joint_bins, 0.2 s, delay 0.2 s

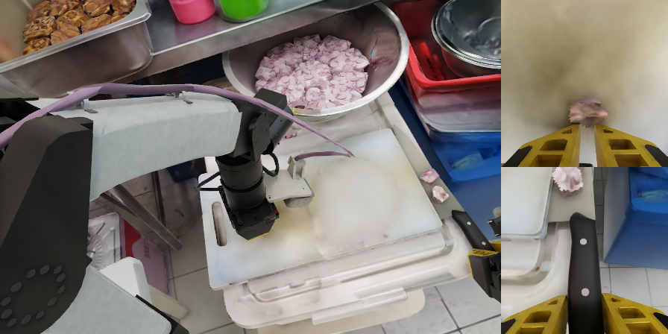R joints 5 90 24 15 -25 -27, 311 -135 14, 54 47 -70, 65 -76 0, 23. L joints -7 93 52 -56 1 38, 227 202 29, -13 0 -99, -70 -71 9, 10. Camera 51 26 561, 43 35 -83, 41 -90 -17

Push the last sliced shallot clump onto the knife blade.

128 128 128 128 128 128 0 119 139 141 128 129 118 27
